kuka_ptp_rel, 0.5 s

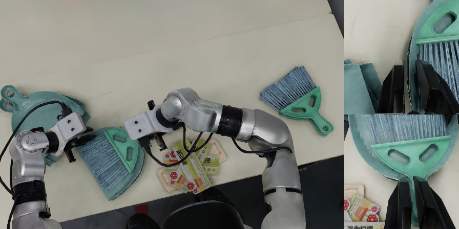R joints -82 -29 64 9 33 39 56, 280 68 84, -14 60 -79, 97 24 1, 7. L joints -50 61 -42 35 -31 0 -73, 329 190 50, 16 -70 -69, -97 -24 1, 14. Camera 88 38 937, 26 -6 -96, -23 -97 0

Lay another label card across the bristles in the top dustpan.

R: PTP_REL {A1 11.22, A2 -15.77, A3 -14.76, A4 -25.45, A5 14.80, A6 21.49, A7 -18.64}
R: GRIP(18.3)
L: PTP_REL {A1 -3.29, A2 4.79, A3 0.05, A4 -8.22, A5 -1.34, A6 6.75, A7 -2.26}
L: GRIP(14.3)
